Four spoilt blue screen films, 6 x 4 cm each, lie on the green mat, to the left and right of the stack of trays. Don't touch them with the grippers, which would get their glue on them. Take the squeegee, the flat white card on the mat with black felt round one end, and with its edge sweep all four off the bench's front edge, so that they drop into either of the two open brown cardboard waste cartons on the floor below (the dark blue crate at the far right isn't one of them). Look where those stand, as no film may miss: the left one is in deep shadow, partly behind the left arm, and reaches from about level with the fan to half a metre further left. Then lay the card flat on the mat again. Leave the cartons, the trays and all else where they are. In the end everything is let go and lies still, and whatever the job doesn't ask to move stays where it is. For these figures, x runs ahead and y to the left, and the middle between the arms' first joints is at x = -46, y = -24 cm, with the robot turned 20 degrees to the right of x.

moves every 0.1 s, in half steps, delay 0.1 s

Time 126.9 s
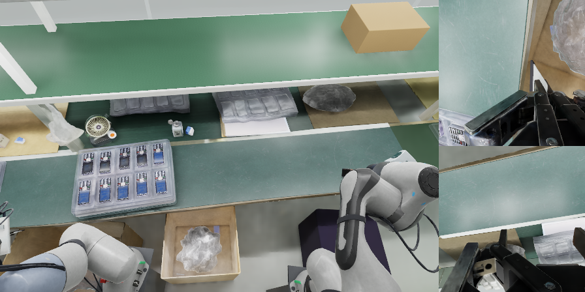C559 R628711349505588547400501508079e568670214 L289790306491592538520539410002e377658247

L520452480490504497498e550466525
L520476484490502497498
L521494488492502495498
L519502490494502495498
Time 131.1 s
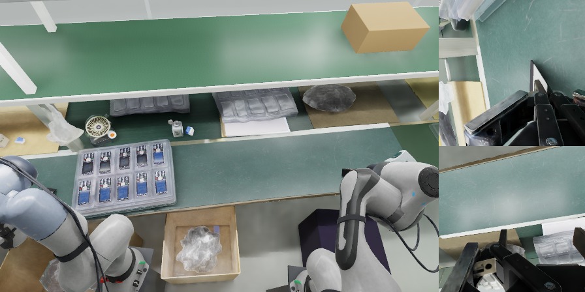C559 R628711349505588547400501508079e568670214 L302799352516560578494580440002e363663303

L471470505505504511498
L474472504503504510498
L474472504503504510498
L478476502503502508498
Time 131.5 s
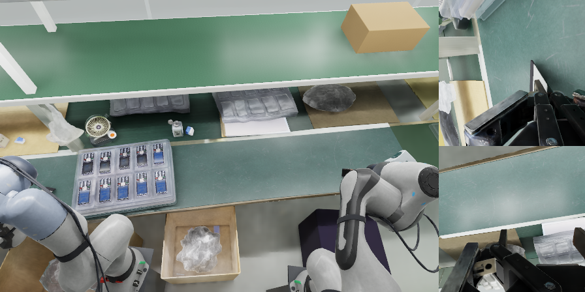C559 R628711349505588547400501508079e568670214 L301798353515559579493580441002e362663303

L486480499
L494486497
L500490496
L504494498
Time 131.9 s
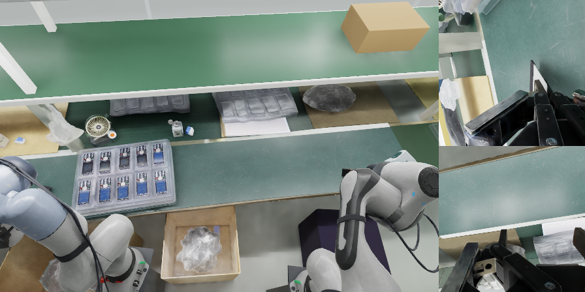C559 R628711349505588547400501508079e568670214 L298796353514559580490581442002e362663303

L506494501
L506494501
L506494501
L506496501
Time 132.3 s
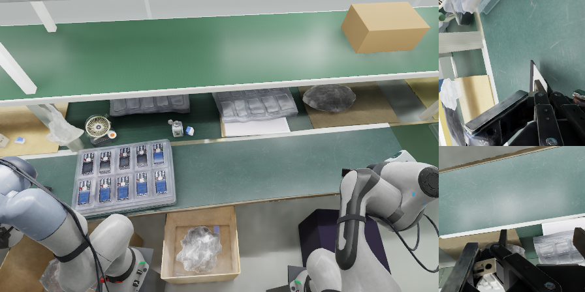C559 R628711349505588547400501508079e568670214 L298795353514559580490581442002e362663303

L508498499
L508500499
L508502499
L506502499
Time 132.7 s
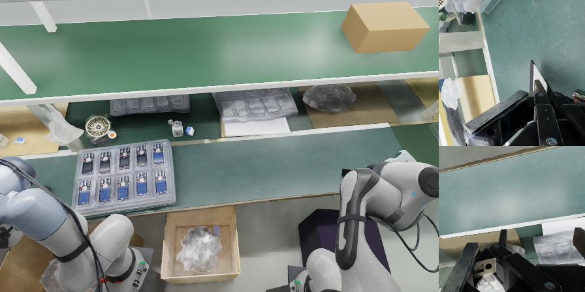C559 R628711349505588547400501508079e568670214 L298795353514559580489581442002e363662302

L504502500
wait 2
L500504500
L500508500
L500514500
L498520500
L498524500
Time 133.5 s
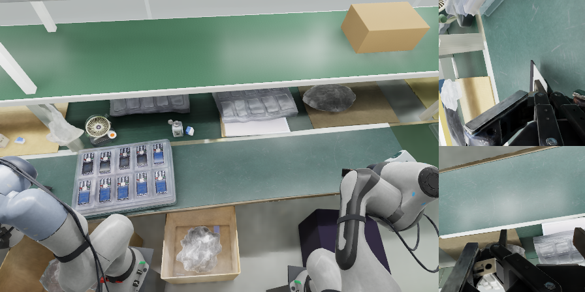C559 R628711349505588547400501508079e568670214 L299795353514559580490581442002e363662302

L496528500
L494530499
L492530501
L492530501
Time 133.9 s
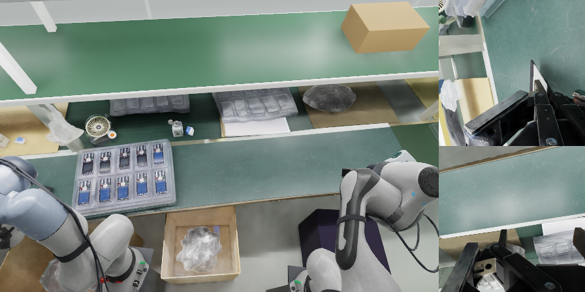C559 R628711349505588547400501508079e568670214 L300795353514559580490581442002e363662302

L490528501
L490528501500500502516
L490528501500500502516
L490528501500500502516
L490526501498500502505
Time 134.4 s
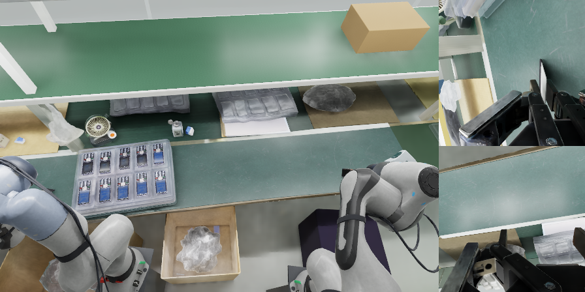C559 R628711349505588547400501508079e568670214 L300796352514559580490581442016e363662303

L488520503
L486510505
L487502505
L492498503
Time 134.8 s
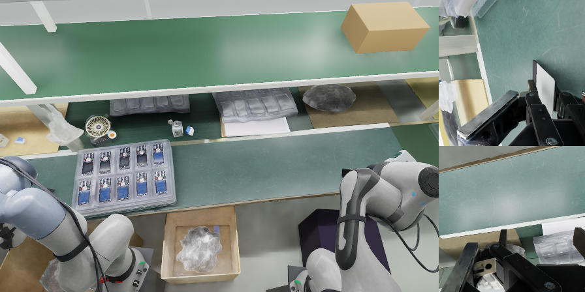C559 R628711349505588547400501508079e568670214 L299799353514559579490581442018e361664304

L496496500
hold
hold
L501498490
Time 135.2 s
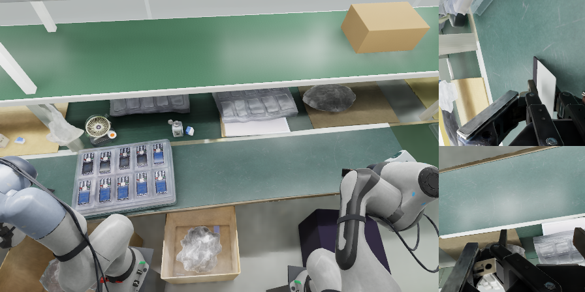C559 R628711349505588547400501508079e568670214 L298799353514559579489580442018e361665304

L499498484
L497498470
L496498457
L495494443
L498490436
L502474432502506496500
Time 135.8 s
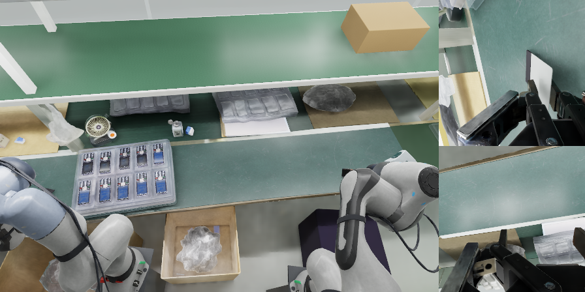C559 R628711349505588547400501508079e568670214 L296799348511560579490580441018e360664302

L506458430504506496500
L506428438504506496517
L507404444502506498517
L512376459502506498539
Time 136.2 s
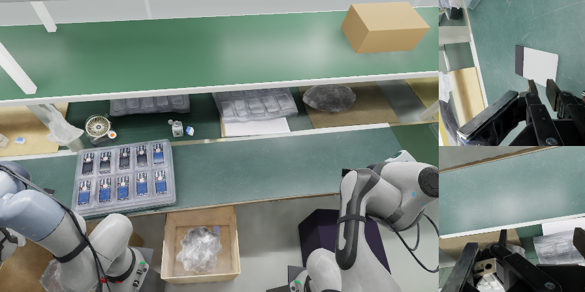C559 R628711349505588547400501508079e568670214 L294798340512560579491580441019e360664300

L517360469502504496527
L524368478502504496540
L532384483503502494533
L539422486503502494522
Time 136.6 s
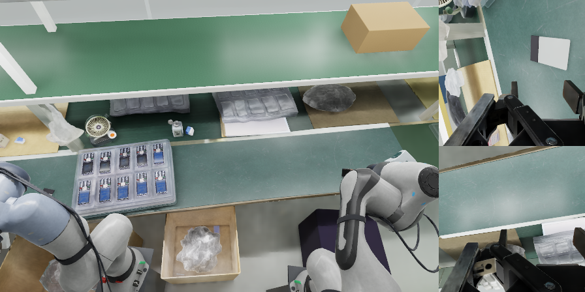C559 R628711349505588547400501508079e568670214 L290781335511560579488580441063e366657295

L541452488501504492511
L543474490501504492500
L539484492501504492500
L537486491501504494500
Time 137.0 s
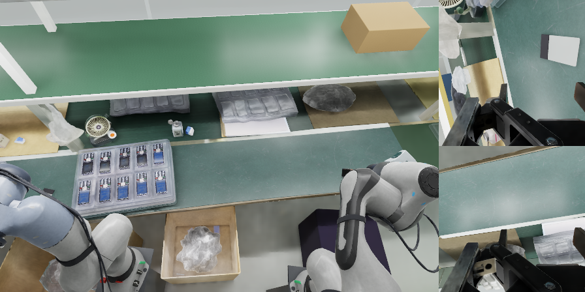C559 R628711349505588547400501508079e568670214 L291775335511559580489580442080e371654292

L535484491501504494500
L529482491
L521482494
L512486497
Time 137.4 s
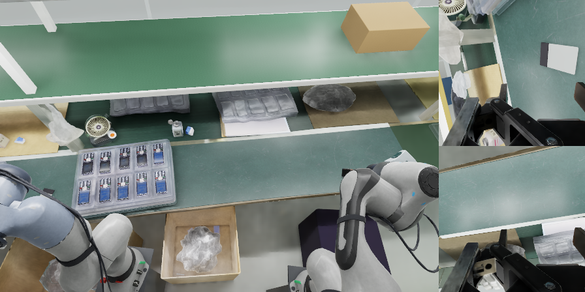C559 R628711349505588547400501508079e568670214 L294774334514559579490581442080e372653291

L506492501
L500500500
L496506500
L494508499
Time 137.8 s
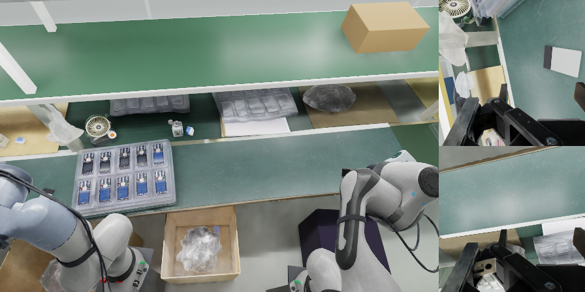C559 R628711349505588547400501508079e568670214 L296772334514558580490581443080e374652290

L494508499
L494508499
L494508499
L494508499
L494508499
L494508499
L494508499
L494508499
L494506499
L494504501
L494502501
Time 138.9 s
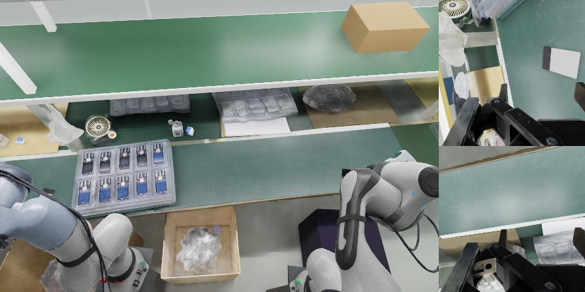C559 R628711349505588547400501508079e568670214 L296773333514559580490581442080e374652290

L494500501
L496500502
hold
hold
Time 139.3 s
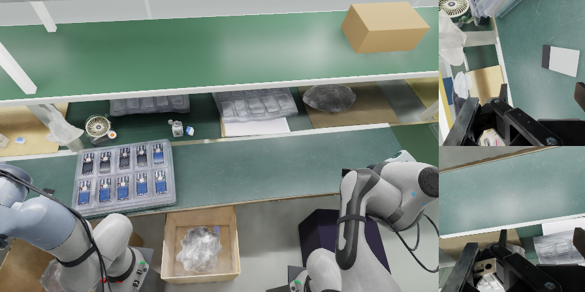C559 R628711349505588547400501508079e568670214 L295773333514559580490581442080e373652291

hold
hold
hold
hold
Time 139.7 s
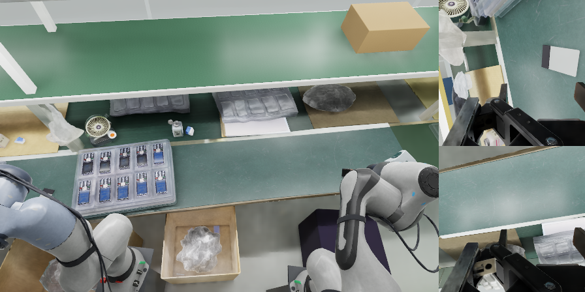C559 R628711349505588547400501508079e568670214 L295773333514559580490581442080e373652291

done
